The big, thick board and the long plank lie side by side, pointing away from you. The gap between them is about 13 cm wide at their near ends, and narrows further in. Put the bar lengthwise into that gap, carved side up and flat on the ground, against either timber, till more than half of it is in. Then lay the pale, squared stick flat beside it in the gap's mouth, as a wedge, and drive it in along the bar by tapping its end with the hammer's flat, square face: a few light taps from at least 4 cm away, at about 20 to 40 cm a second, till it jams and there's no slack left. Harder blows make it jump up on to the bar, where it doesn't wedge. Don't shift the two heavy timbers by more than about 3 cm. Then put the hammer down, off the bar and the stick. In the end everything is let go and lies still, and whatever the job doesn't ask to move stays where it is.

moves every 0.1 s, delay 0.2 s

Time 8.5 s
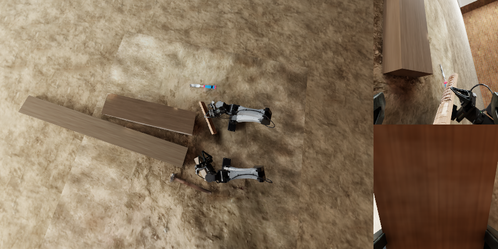C578 R546797330423562483559579519072 L528771251453519586524409534098

R483477454483479513490 L521512529515524479500
R484477453483478513490 L522512528513524479500
R485476453484477513490 L522513527511525479500
R486477454484476512490 L522512526510525479500
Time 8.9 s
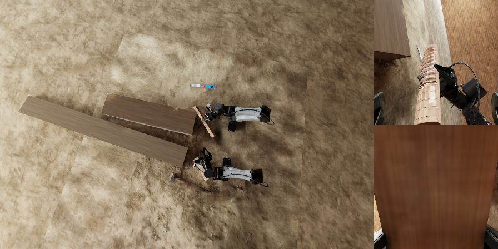C578 R538792319418544463540590517072 L532774260473507596520403513098

R488478454485475510490 L518511517506519480500
R489478455486474509490 L515510508502512478500
R489477455487473508490 L511504503500506486500
R487472456489472509490 L508500503500504493500
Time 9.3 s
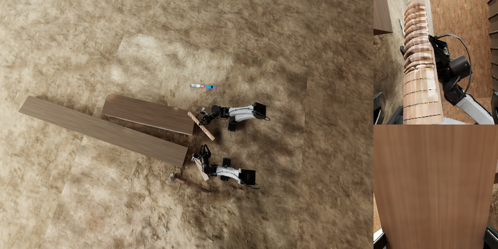C578 R530788309422526443523596512072 L535777267494499600510401500098

R486466458490473510490 L507500503500503497500
R487462463491475512490 L506500502500503498500
R491465468492478510490 L505500501
R496472476494483507490 L503499501
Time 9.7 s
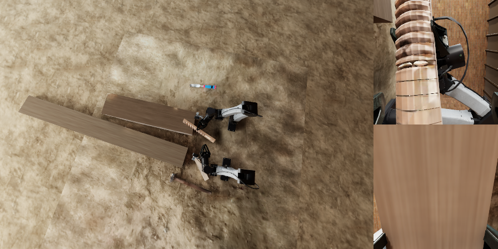C578 R525788299434517427517598508072 L537778268496499600502400499098

R497474479495486506490 L502499501
R496473481496487507490
R494473482496487507490
R495474483497488507490
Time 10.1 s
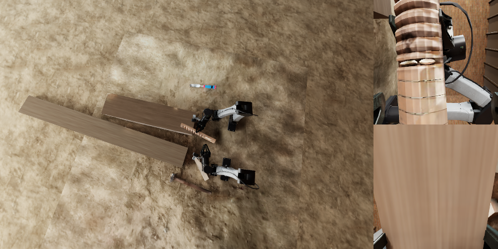C578 R522785293444509418510599504072 L538778268498499600501400499098

R496475484497489507490
R497475484497489507490
R496475484497489507490
R497477486497490506490
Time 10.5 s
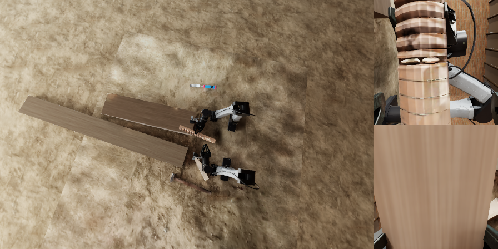C578 R520783290450505413507600502072 L538778268498499600501400499098

R498479488498492506490
R499480490498494505490
R499479491499495505490
R499479492499495505490
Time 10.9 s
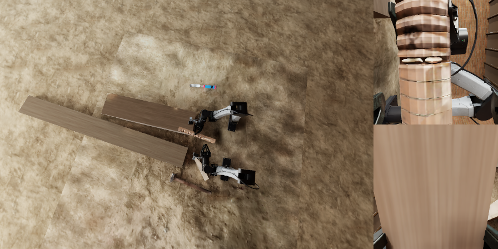C578 R519782288454503411505600501072 L538778268499499600501400499098

R499479493499495505490
R499479493499495505490
R500484494499496504490
R501490496499497502490
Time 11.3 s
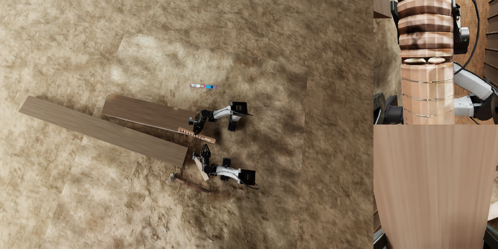C578 R519781287455502411504600500072 L538778268499499600501400499098

R501494498
R500495500
R500497500
R500498500
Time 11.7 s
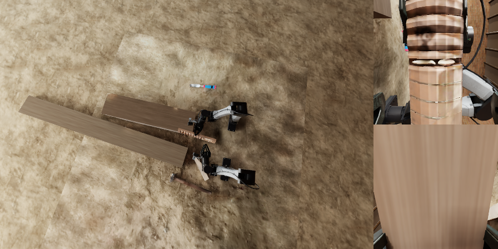C578 R519778286459500409502600499072 L538778268499499600501400499098

hold
hold
hold
L499500512
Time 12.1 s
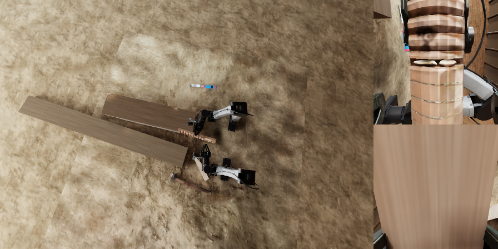C578 R519777286459500409501600499072 L538778268499499600501400499098

L499500522500501500500
L496500526
L490500517
L487497515501496501500
L486495515501497502500
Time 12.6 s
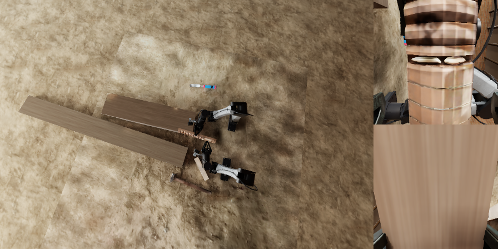C578 R519777286459500409501600499072 L541779274504500600500400500098

L487494516501497501500
L487494513501497501500
L488493512501497502500
L488493511501497501500
